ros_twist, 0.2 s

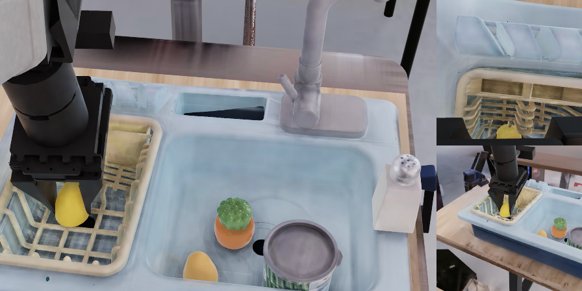R 384 37 56, 25 3 -97, 10 -100 0, 29. Camera -9 -156 603, 66 8 -75, 12 -99 0

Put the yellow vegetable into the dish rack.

twist: {linear: {x: 0.006, y: -0.004, z: 0.002}, angular: {x: -0.01, y: -0.02, z: -0.02}}
gripper: {position: 0.019}
